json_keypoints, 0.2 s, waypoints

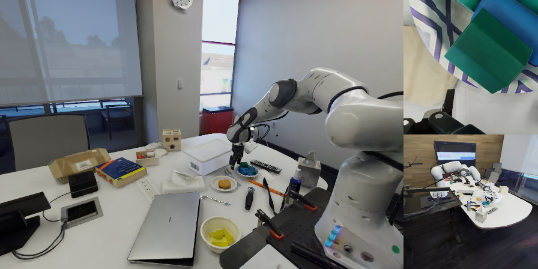R 664 -282 28, 2 0 -100, -30 95 0, 88. Camera -87 580 657, 74 -57 -35, -60 -80 3
{"arm": {"points": [662.4, -282.1, 147.7, 680.6, -333.4, 27.9, 647.9, -230.6, 27.5]}}

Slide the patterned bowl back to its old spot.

{"arm": {"points": [644.7, -281.6, 146.3, 662.7, -332.1, 26.2, 625.8, -230.7, 26.5]}}
